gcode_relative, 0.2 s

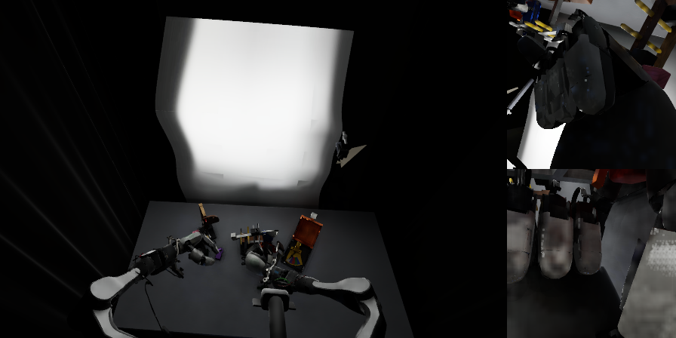R 512 3 33, 69 -4 -72, -12 -99 -5, 22, tips 31 99 74, 33 50 79, 25 75 10, 40 75 -2, 55 74 -17. L 406 189 169, -6 -99 13, 88 -11 -46, 44, tips 33 -109 71, 34 -39 74, 16 -73 11, 30 -72 -4, 44 -72 -18. Camera -44 45 1166, 68 1 -73, 5 -100 3

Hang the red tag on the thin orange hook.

T1 G91 G1 X0.4 Y-0.2 Z0.5 A0.0 B0.2 C-0.1 S6.8
T2 G91 G1 X0.0 Y0.0 Z0.0 A0.0 B0.0 C0.0 S42.4
